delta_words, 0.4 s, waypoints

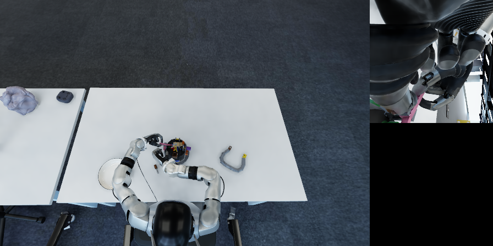R -101 979 356, 24 68 70, -97 18 15, 17, tips -41 78 127, -38 109 127, -32 75 77, -47 78 73, -57 81 60. L -113 995 400, 80 52 -31, 21 24 95, 9, tips 15 84 128, 12 107 127, 14 81 76, 29 84 75, 42 84 66. Camera 1121, 2 88 48, 100 -2 0

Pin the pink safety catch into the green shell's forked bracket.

R right 0 tipaway 0 open 4i500500500m500500500 L right 2 up 12 away 3 tipaway 0 open 8t500499501i500502501l500500500
